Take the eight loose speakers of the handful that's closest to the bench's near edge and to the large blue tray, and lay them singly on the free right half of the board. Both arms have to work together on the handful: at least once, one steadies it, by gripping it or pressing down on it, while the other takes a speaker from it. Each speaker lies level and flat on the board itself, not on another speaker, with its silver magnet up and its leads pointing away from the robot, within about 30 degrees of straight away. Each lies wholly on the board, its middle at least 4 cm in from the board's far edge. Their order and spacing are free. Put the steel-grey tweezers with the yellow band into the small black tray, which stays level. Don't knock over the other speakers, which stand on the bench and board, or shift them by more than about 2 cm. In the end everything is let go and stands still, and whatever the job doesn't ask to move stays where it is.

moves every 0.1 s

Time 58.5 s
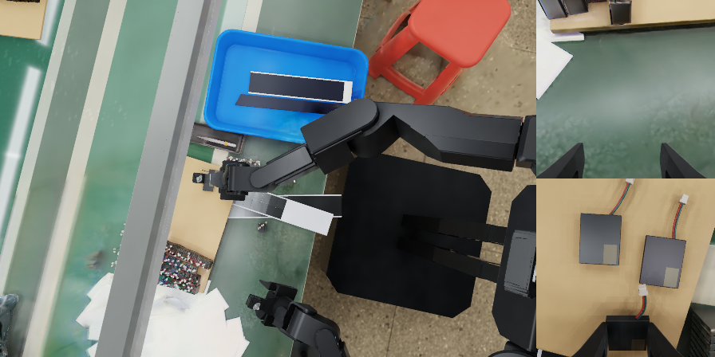C587 R468779260471596501505500600023e548708291 L491762189441577525538499592045e546705111

R503507505
R503507505
R503507505
R503507504
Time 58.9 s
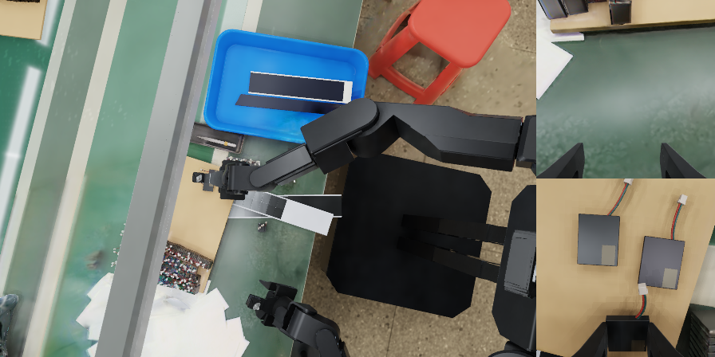C587 R468780260471596501505501600023e548708291 L491762189441577525538499592045e546705111

R503506504
R503505501
R503504500
R503504499
R503504499
R503504499
R502504499
R502503499
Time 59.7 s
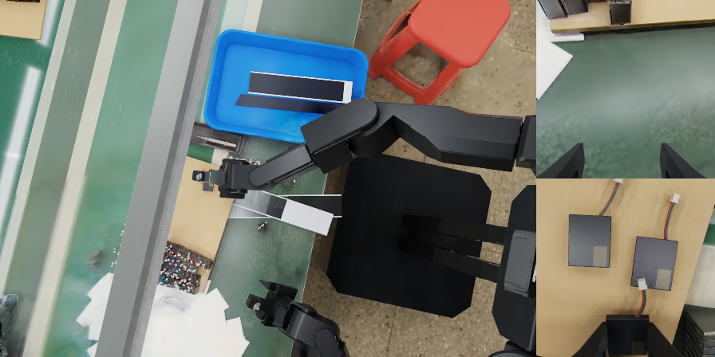C587 R468780261472596502507500600023e548708291 L491762189441577525538499592045e546705111

R502503499
R502503499
R502502499
R502502499
R502502499
R502493499500500500523
